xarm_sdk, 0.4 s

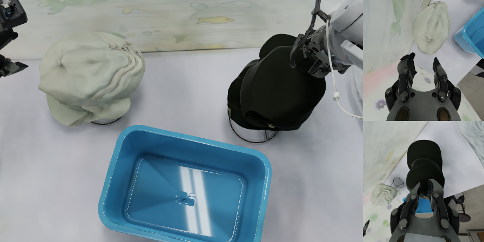R 525 -246 341, 29 1 -96, -63 -75 -19, 16. L 544 300 366, 33 -36 -87, -87 -48 -13, 43. Camera 201 15 1034, 29 -1 -96, -5 -100 0
right.set_servo_cartesian([524.5, -246.1, 340.6, -168.6, -12.1, -42.7])
right.set_gripper_position(113)
left.set_servo_cartesian([544.0, 300.1, 365.6, -171.7, -28.3, -64.8])
left.set_gripper_position(300)

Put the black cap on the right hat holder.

right.set_servo_cartesian([536.5, -264.8, 309.9, -172.9, -5.0, -61.9])
right.set_gripper_position(0)
left.set_gripper_position(310)
